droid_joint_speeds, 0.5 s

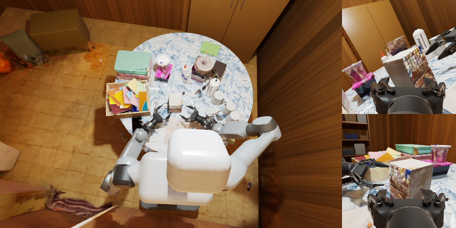R joints 17 41 -114 94 67 45 7, 475 -60 100, 53 81 -26, 84 -54 3, 89. L joints 73 -65 -12 -95 11 -15 12, 481 66 97, 78 -61 -11, -59 -68 -43, 89. Camera -13 34 1338, 34 0 -94, 4 -100 2

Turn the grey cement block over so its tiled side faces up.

[-0.31, -0.05, 0.41, -0.21, -0.12, 0.03, -0.24, 0.00, -0.08, -0.01, 0.05, 0.09, 0.06, -0.06, 0.02, 0.00]
